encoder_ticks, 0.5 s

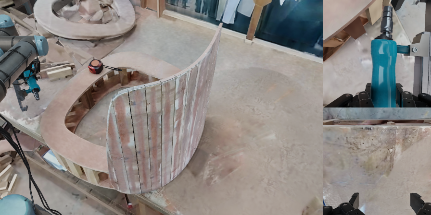R joints 45 -126 111 -94 -70 -40, 373 -505 411, 47 2 -88, 1 100 3, 87. L joints 121 -68 84 -106 -90 -31, 477 889 184, 0 0 -100, -88 47 0, 44. Camera -33 -110 1095, 56 32 -77, 50 -87 0
2558,611,3313,974,1254,1588,87,3421,1273,3009,840,1023,1695,44

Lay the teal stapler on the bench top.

2558,611,3313,974,1254,1588,88,3435,1383,3091,647,1023,1687,3
